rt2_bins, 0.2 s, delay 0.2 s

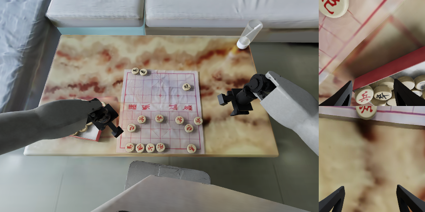R 468 -225 139, -8 13 -99, 97 23 -4, 67. L 339 340 93, 12 12 -99, -79 61 -3, 53. Base. Head 8 68. Camera 154 66 822, 37 5 -93, 15 -99 0

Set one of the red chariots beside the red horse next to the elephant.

0 128 128 128 128 128 128 62 119 145 130 120 132 138 105 128 128 128 128 128
